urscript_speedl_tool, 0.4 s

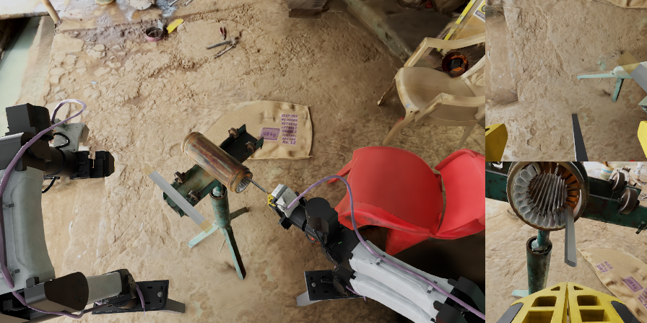R 79 744 323, -67 33 67, 64 -21 74, 0. L -396 591 342, -2 91 42, 100 0 7, 94. Camera 1583, -1 86 52, 100 1 0

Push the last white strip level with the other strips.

speedl(in_tool([-0.003, -0.003, 0.007, 0.01, -0.01, 0.00]), a=5) # right
rq_move(255) # right
speedl(in_tool([0.000, 0.000, 0.000, 0.00, 0.00, 0.00]), a=5) # left
rq_move(0) # left
